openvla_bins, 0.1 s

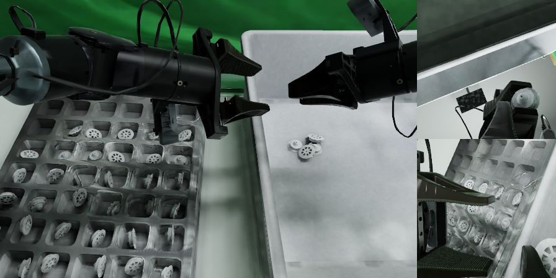R 129 -65 512, -78 14 61, 63 16 76, 26. L 61 -67 502, 86 6 51, -13 -94 32, 53. Camera 509, 1 -66 -75

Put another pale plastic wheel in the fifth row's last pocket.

126 127 128 128 127 129 10 133 127 129 129 130 128 139
